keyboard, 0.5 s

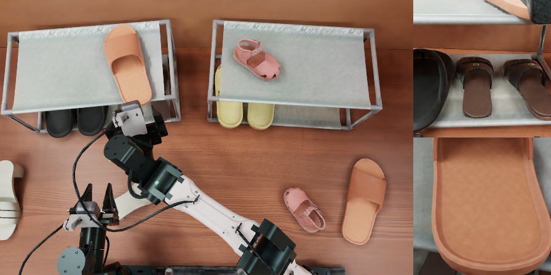R -183 724 271, -24 38 89, 97 -1 26, 92. L -268 755 87, -1 9 100, 100 -1 1, 45. Camera 969, 0 96 28, 100 0 0

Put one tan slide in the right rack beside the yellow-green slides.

R> a2 f19 w16
